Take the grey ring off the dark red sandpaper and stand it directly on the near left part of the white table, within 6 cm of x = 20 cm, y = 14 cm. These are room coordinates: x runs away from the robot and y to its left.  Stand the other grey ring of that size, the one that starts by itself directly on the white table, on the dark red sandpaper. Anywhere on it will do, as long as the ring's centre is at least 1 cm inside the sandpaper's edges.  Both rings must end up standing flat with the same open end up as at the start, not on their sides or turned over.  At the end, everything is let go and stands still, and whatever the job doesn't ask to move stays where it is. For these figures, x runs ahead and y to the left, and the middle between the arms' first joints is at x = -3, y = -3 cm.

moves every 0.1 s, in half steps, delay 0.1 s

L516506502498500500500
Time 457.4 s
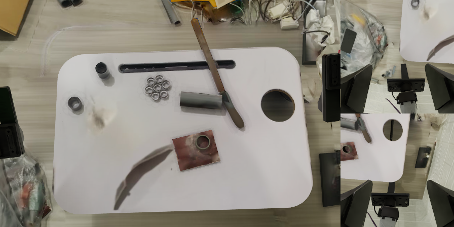C575 R573661300494588547599500512087 L427659284495587549599500510087

L534512504496500499500
L560522507492500500500
L572528508490498499500
L561522505492494500500
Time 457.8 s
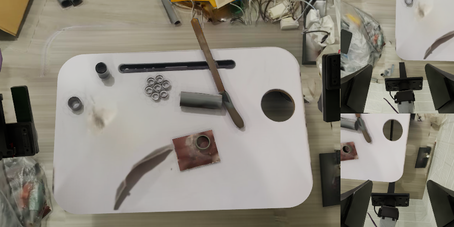C575 R573661300494588547599500512087 L434662285498589546600499506087

L556524506492490500493
L560528507492488500493
L572534510487490501495
L549528510489490501500
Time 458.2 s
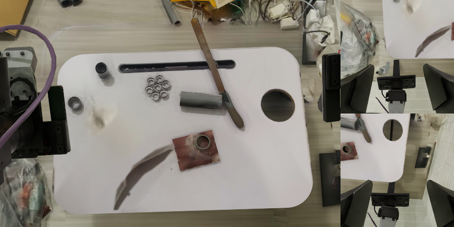C575 R573661300494588547599500512087 L446665286499591543600499504081

L545530511489488501500
L553532509489488501500
L568536509489490501500
L552530507489492501500
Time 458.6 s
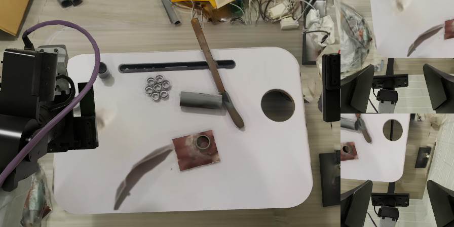C575 R573661300494588547599500512087 L456669288499593538600499504081

L548532508489490501494
L554534507489490501494
L568540509489490503500
L552530507491492502500
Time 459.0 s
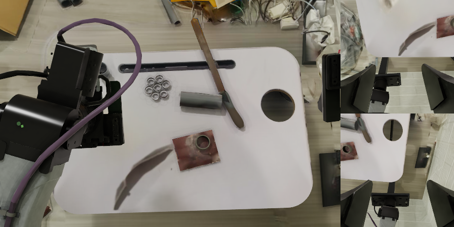C575 R573661300494588547599500512087 L466674289499595532600499504076

L549530510491490502500
L553528511493490502500
L567534513491492502500
L553524509494494500500
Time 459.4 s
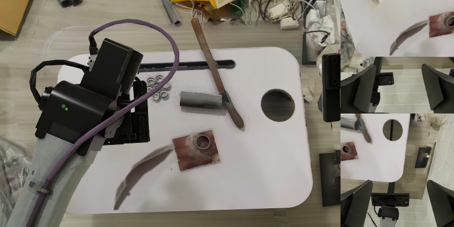C575 R573661300494588547599500512087 L476680290499597526600500504076

L551524511494494500493
L555524510494492500493
L569534513492494500500
L554528506492496500500
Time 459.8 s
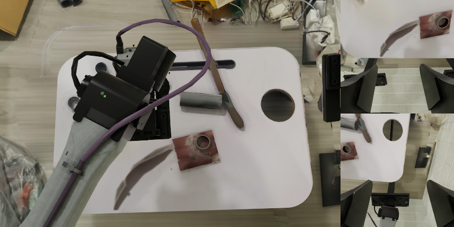C575 R573661300494588547599500512087 L485686291499598522600500504070

L552532505492494500500
L556532506492494500500
L570540509490496498500
L557534504490498499500
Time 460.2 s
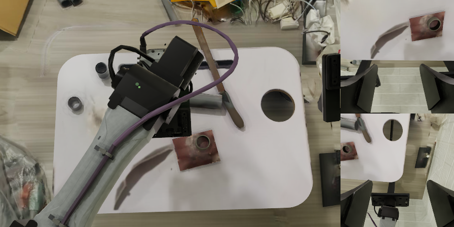C575 R573661300494588547599500512087 L494691293498598518600501504069

L553540501488496499495
L555540502488494497494
L568550501484496496500
L555540495486498497500
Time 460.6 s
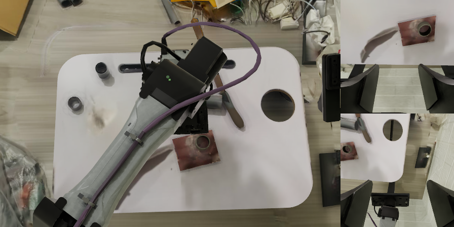C575 R573661300494588547599500512087 L502698295497599515600502504065

L551548494486498497500
L547552493484496496500
L554560497484496496500
L547552495486498497500
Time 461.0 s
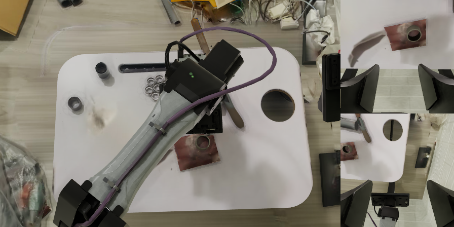C575 R573661300494588547599500512087 L509707296498599510600502504064

L537548491486498497500
L527538490488498497500
L523538491488498497500
L521542491488498499500
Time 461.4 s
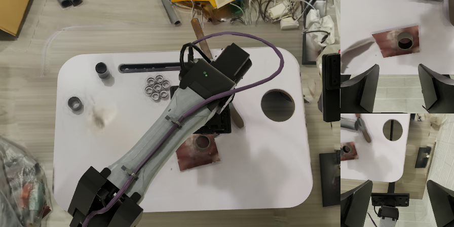C575 R573661300494588547599500512087 L514714296499600507600501504064

L519538488488498499500
L514534487487498501500
L510530484487498501500
L508528484487498501500
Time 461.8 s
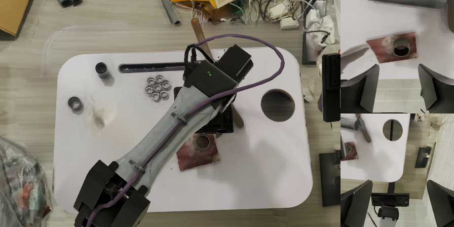C575 R573661300494588547599500512087 L516718297499600505600500503064

L508528484489498501500
L506530483487498501500
L503528480487498501500
L502526478487498503500
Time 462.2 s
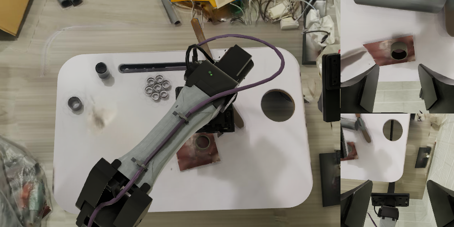C575 R573661300494588547599500512087 L517720298501600505600499503064

L498524477487498503500
L499520479487498503500
L498520477486498505500
L497518479488498505500
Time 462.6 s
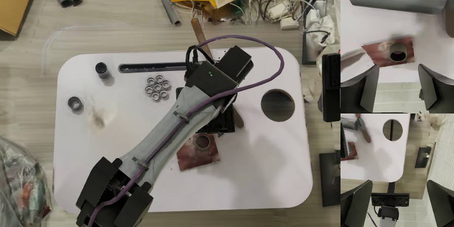C575 R573661300494588547599500512087 L517721298501600505600499503064

L497518479488498505500
L497516479488498505500
L497516479488498505500
L497516479488498505500
L497516479488498505500
L497516479488498505500
L497514479489498503500
L496506483491500502500
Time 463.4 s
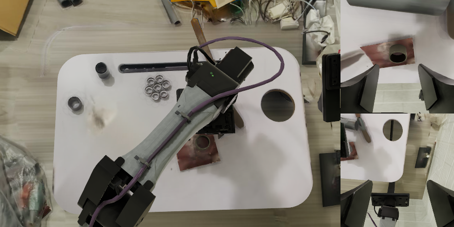C575 R573661300494588547599500512087 L518723297500600503600500504064

L494500484493500502500
L493500486493500502500
L493500488493500502500
L493500488493500502500
L491500487493500502500
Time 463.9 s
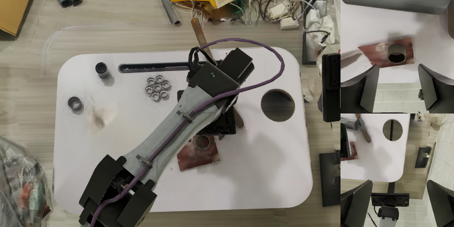C575 R573661300494588547599500512087 L518723297501600502600499504064

L491500487495500503500
L491500487495500503500
L491500487495500505500
L492500490495500503500
L492498490
L492498490
L492500490495500503500
L493506488495500503500
L495514488
L495526486
L499534489
L501536494
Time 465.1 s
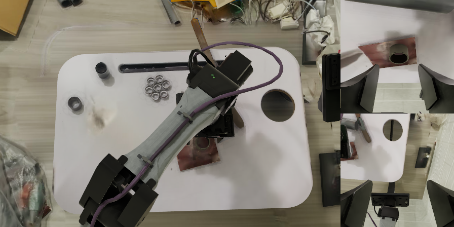C575 R573661300494588547599500512087 L517725295499600500600501504064

L504534501
L505528503
L505526503
L503518503500500498494
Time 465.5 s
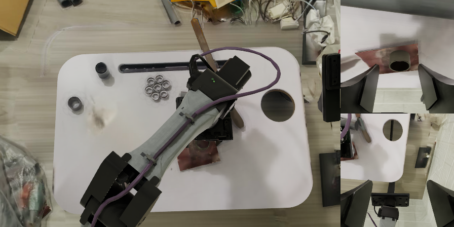C575 R573661300494588547599500512087 L517730294499600499600501504064

L502516500500500500494
L502512500500500500460
L500510498500500500461
L500508498500500500475
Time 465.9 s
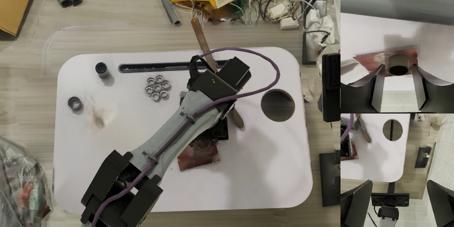C575 R573661300494588547599500512087 L517731295499600500600501504039

L500506498500500500488
L500506498500500500488
L500506498500500500488
L500488498
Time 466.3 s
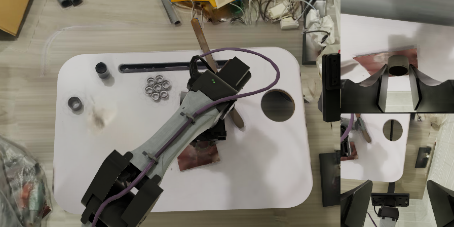C575 R573661300494588547599500512087 L518731295499600500600501504033

L500470498
L480448491
L458426485
L432428476
L411428469500500498490
L398434472
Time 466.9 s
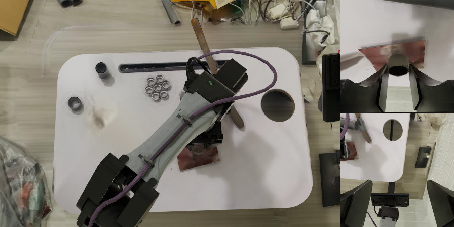C575 R573661300494588547599500512087 L513729291497600497600503504033

L426446490506500493490
L434460493508502492490
L434468493510504492490
L420470484510506492490
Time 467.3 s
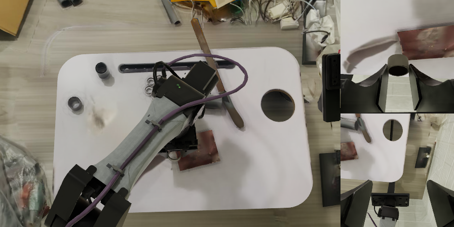C575 R573661300494588547599500512087 L500725287496600495600505507033

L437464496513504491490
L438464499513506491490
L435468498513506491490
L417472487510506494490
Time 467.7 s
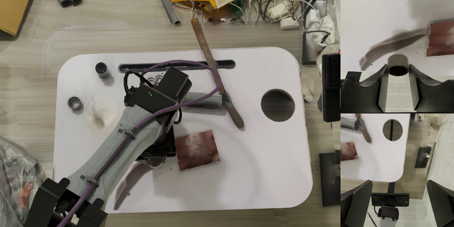C575 R573661300494588547599500512087 L489724283497600495600504508030

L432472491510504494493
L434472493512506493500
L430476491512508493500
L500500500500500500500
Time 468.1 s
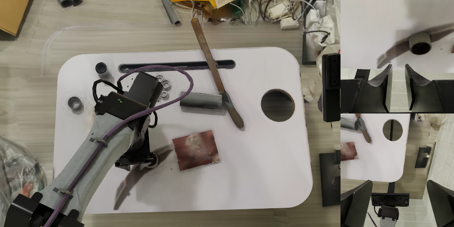C575 R573661300494588547599500512087 L477724280497600494600503509021

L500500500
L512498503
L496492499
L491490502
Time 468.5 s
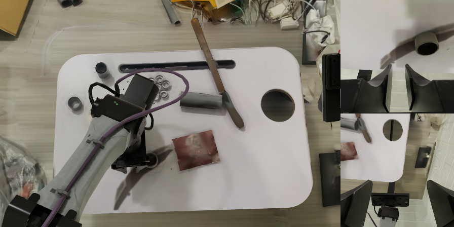C575 R573661300494588547599500512087 L477725279497600494600504508021

L491490502
L506480508505496497522
L521468516507494498522
L531468522509492496535
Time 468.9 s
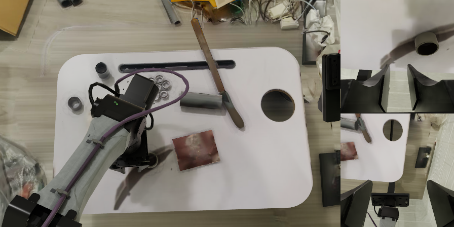C575 R573661300494588547599500512087 L477725279497600494600503508035

L533470523509494496522
L528482513505494497513
L520490509
L518488511
